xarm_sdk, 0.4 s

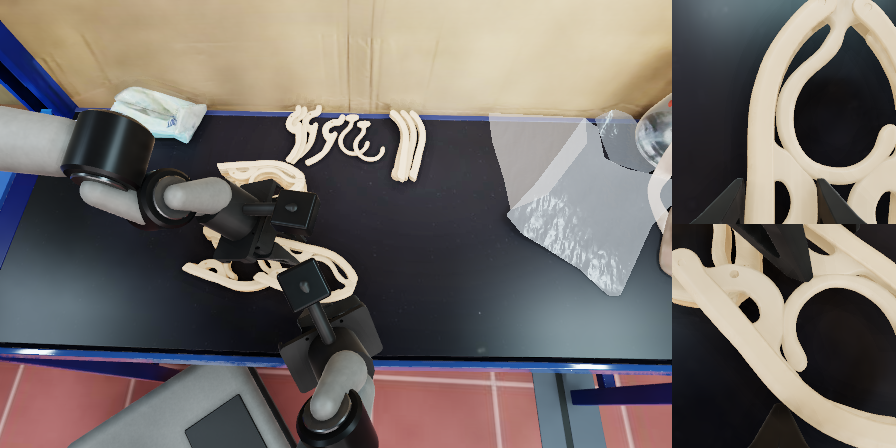R 390 38 33, 8 71 -70, 99 -12 -1, 0. L 412 117 47, 40 -42 -81, -74 -68 -1, 28. Camera 365 -80 550, 21 36 -91, 83 -56 -3
right.set_servo_cartesian([389.5, 38.1, 33.4, -179.5, -45.3, 83.1])
right.set_gripper_position(0)
left.set_servo_cartesian([411.8, 116.8, 46.7, -179.0, -35.6, -47.9])
left.set_gripper_position(267)

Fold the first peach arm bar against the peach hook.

right.set_servo_cartesian([393.7, 39.8, 33.5, -180.4, -45.0, 83.4])
left.set_servo_cartesian([411.2, 115.8, 46.8, -179.1, -35.8, -48.0])
left.set_gripper_position(0)
